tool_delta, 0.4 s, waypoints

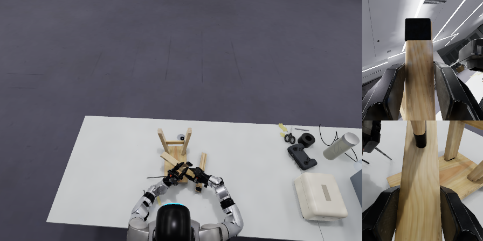R 63 1092 422, -81 35 47, 50 1 86, 34. L 45 994 419, 66 -61 44, 75 51 -43, 28. Camera 1207, 2 82 57, 100 -3 0

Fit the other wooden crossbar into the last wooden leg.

R500501500499500500466 L494510501498494501472
